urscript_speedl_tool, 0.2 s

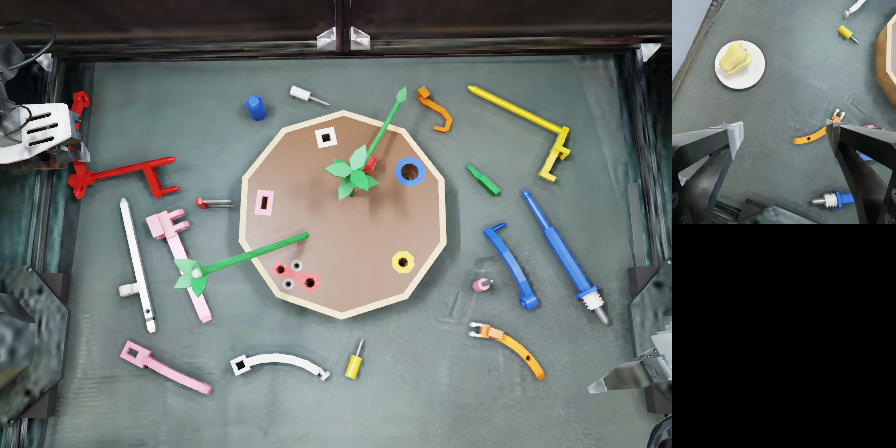R 250 501 -75, -47 86 -20, -38 0 92, 62. L -376 680 245, 17 97 15, -97 19 -16, 30. Camera 718, -1 98 22, 100 1 0

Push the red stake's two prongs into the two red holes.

speedl(in_tool([0.000, 0.000, 0.000, 0.00, 0.00, 0.00]), a=5) # right
rq_move(0) # right
speedl(in_tool([0.002, 0.002, 0.019, 0.00, 0.00, 0.00]), a=5) # left
rq_move(134) # left
